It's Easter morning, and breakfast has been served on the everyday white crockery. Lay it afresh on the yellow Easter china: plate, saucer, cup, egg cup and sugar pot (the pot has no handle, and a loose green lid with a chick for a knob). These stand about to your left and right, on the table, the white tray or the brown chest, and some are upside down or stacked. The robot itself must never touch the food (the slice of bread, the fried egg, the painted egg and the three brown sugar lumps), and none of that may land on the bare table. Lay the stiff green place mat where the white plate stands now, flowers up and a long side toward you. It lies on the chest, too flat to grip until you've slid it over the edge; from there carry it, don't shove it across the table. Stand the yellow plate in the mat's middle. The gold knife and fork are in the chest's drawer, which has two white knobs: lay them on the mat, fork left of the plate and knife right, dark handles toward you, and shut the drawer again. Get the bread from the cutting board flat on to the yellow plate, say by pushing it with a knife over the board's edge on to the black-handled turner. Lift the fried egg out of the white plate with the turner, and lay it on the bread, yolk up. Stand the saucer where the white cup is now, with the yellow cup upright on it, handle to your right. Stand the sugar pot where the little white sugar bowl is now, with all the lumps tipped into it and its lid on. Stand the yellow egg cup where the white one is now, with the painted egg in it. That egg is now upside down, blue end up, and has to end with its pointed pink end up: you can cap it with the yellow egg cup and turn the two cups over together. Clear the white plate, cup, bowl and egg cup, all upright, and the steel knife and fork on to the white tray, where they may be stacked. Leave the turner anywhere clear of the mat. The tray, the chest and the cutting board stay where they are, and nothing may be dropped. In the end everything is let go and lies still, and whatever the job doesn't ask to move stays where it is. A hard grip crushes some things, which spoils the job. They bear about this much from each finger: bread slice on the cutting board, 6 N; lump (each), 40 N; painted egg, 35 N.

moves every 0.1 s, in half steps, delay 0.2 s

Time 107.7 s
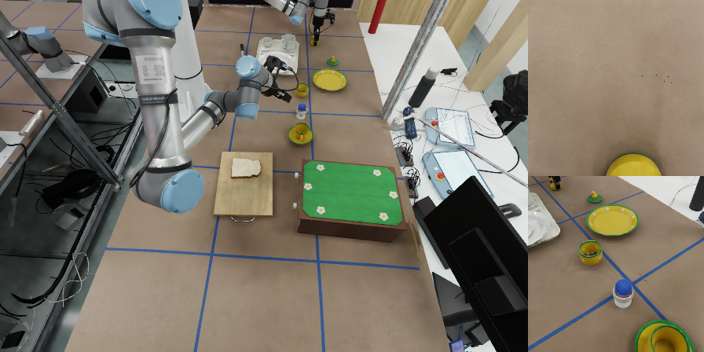C555 R515690486541577550578499437087 L584749699500600500493500400059

L500502498500500500460
L498502498500500500460
L498502498500500500460
hold
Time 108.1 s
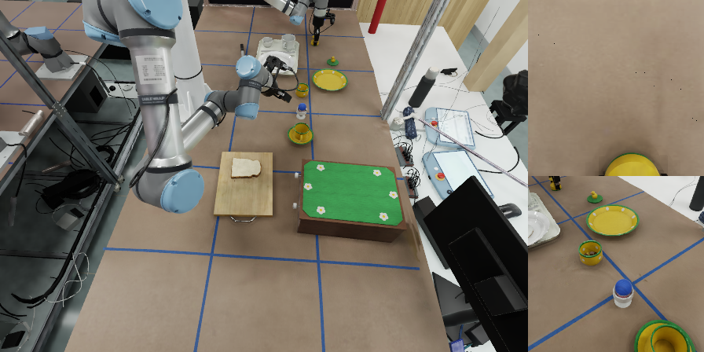C555 R515690486541577550578499437087 L584749698500600500493500400052

hold
R502494502498492494486 L496484500
R502488502497484486486 L496466500
R502474506492466468486 L491422485
R502462508489450455490 L490382473498500500490
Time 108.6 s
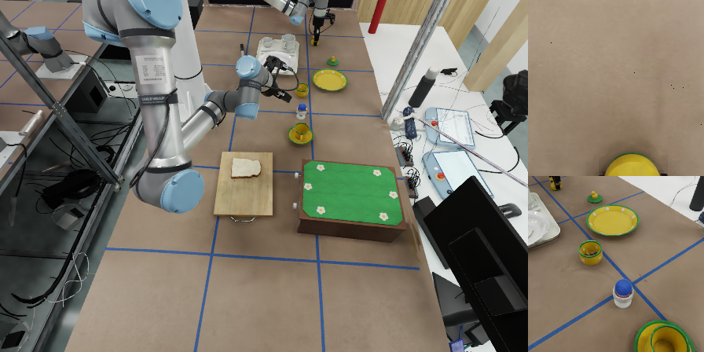C555 R515690486541576550579498439087 L584749698500600500493500400052

R504452508484434439500 L475370425492500500490
R503444510482424429500 L461370382488502501490
R505440510481418421500 L447382345484504503490
R505438510479416417500 L437392319482504503490
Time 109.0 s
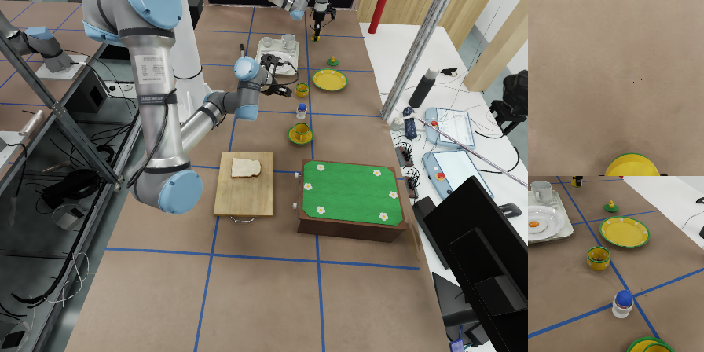C555 R516685488543571556588479458073 L582736692500600498492498400052

R505440510479416413500 L430400306480506503490
R503442510477418411500 L428406298480506503490
R503444510477420409500 L428408294480506503490
R503446510478422407500 L428408294480506503490
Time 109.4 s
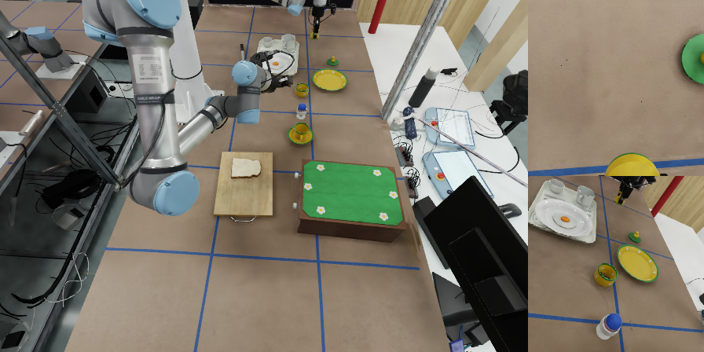C555 R516677489545560566584446492073 L575723670499600491490491401052

R503450510478424403500 L427410292480506503490
R503452510478426401500 L427410292480506503490
R505454510480430399500 L427408290480506503490
R505458510482434397500 L427408290480506503490
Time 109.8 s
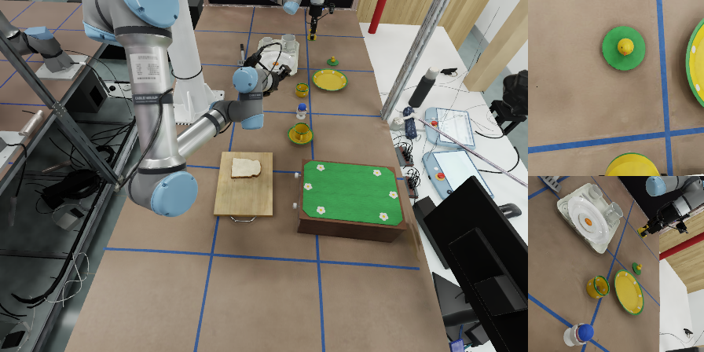C555 R517671490543550576554419522073 L567713645497598483488482402052

R505460510482438393500 L427408290480506503490
R503462512483442391500 L427408290480506505490
R503464512483446389500 L427408290480506505490
R503466512485450387500 L427408290480506505490
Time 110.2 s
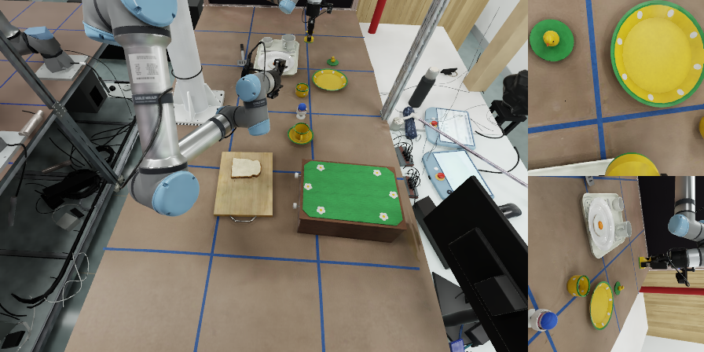C555 R517666491540538584507408538073 L559702620495597475486474404052

R503466510485454385500 L427408290478506503490
R503466510487458383500 L427408290478506503490
R503468510489462382500 L427408292478506503490
R503468510489466380500 L427406290480506503490
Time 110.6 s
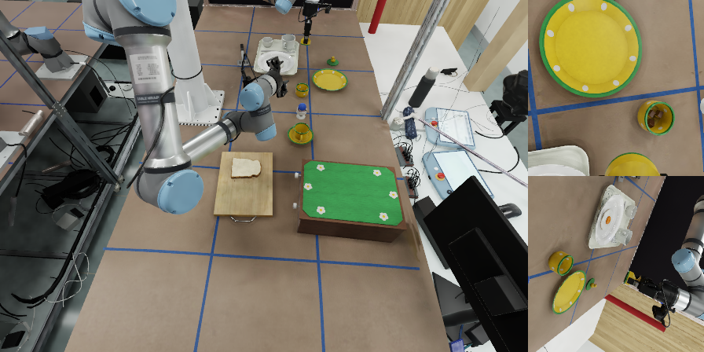C555 R518662493536525590457419540073 L550692595493594467484466407052

R505468516491470378500 L427406290480506503490
R507468520493470378500 L427406290480506503490
R513470543493474382500 L427408292480506503490
R516472563495474388500 L429408292480506503490
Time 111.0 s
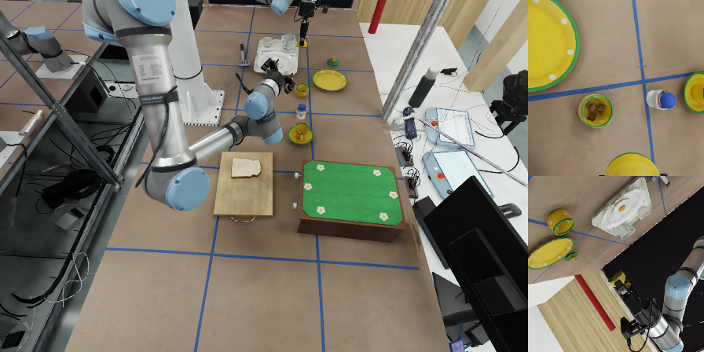C555 R518658494532512594418453534073 L542681569491591459483458411052

R516478571497480414500 L429408292480506503490
R518484573498486440500 L429408292480506503490
R513490555500492466500 L434414302480504503490
R508496538499496482500 L437418311482504503490
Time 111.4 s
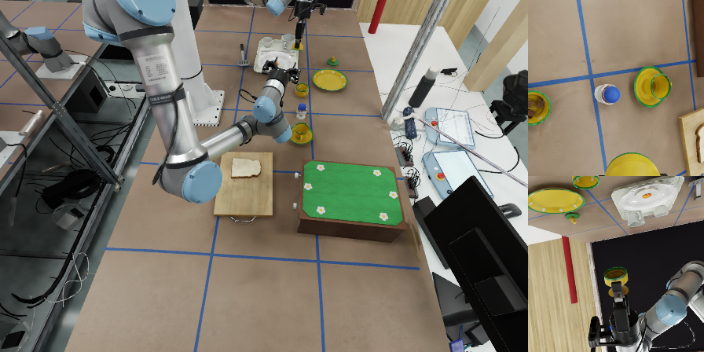C555 R520655501525502597404492525073 L534670544488587452481451415052

R503500524500498492500 L447432347484504503490
R501500512 L459446380488504503490
R498502508 L471464422492502500490
R498502504 L483478453
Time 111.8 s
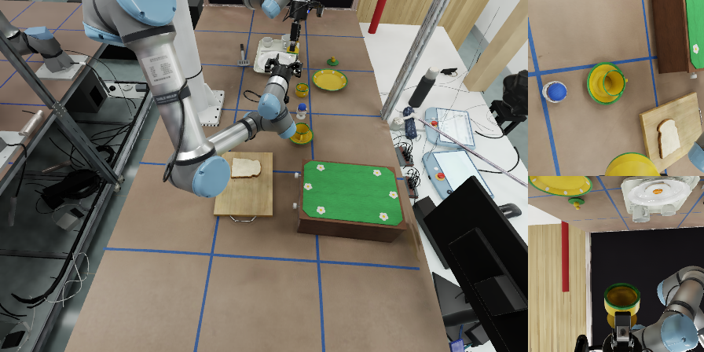C555 R521654506524500597403499524073 L527661523486583446480444419052

L491488477
L495492488
L498496496
hold
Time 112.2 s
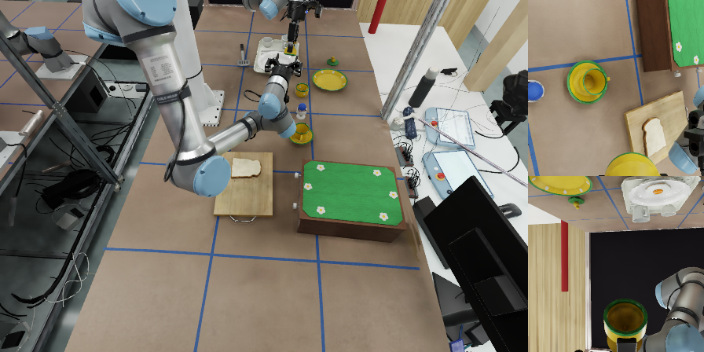C555 R521655506523500597403500523073 L525659517486582445480443420052

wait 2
R505504512
R508510526
R513516549
R516520567
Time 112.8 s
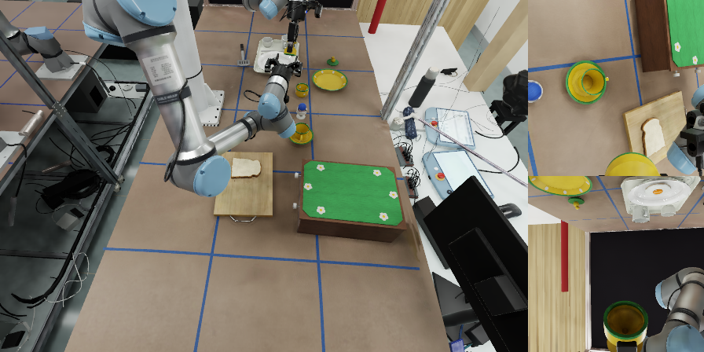C555 R521655507524500597403500524073 L524659517486582445480443420052

R518518573
R519514575
R516508567
R514504559
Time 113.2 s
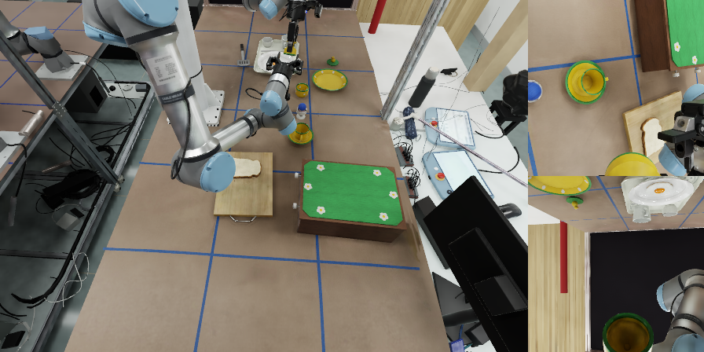C555 R523657514524500597403500524073 L524659517486582444480443420052

R509502542
R506500526
R503500514500500500460
R502500508500500500460
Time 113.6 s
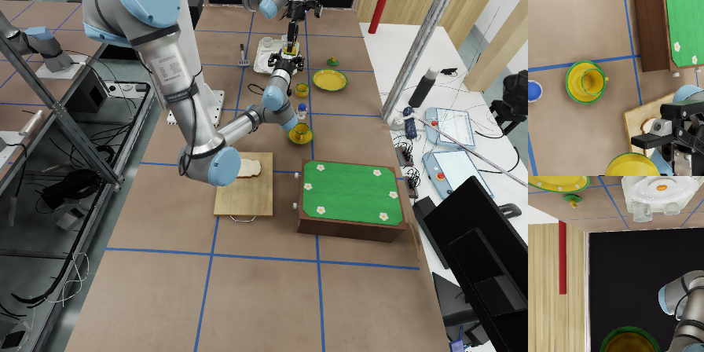C555 R525658521524500597403500524073 L524659517486582444480443420052

R502500504500500500460
hold
R500500502500500500460
R500500500500500500460
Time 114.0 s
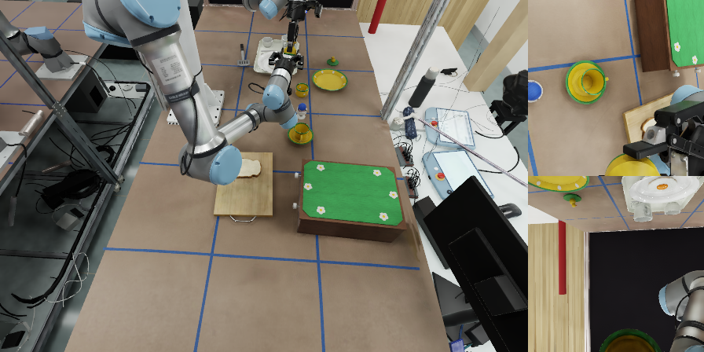C555 R525658522524500597403500524052 L524659517486582445480443420052

R500500500500500500460
R500500500500500500460 L500500498500500500522
L500500498500500500522
L500500498500500500522
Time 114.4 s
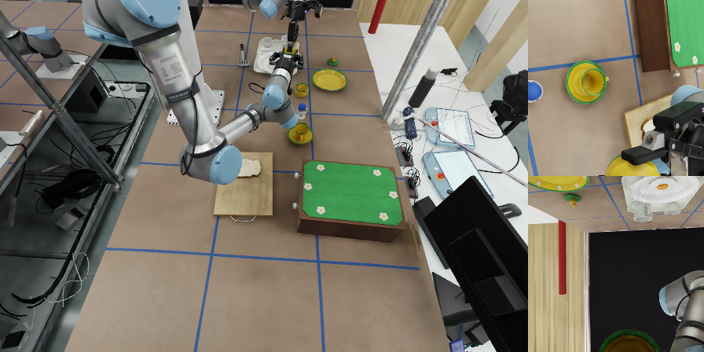C555 R525658522524500597403500524052 L525659517486582445480443420052

L500500498500500500522
L502484508500500500517
L505470518
L511438541
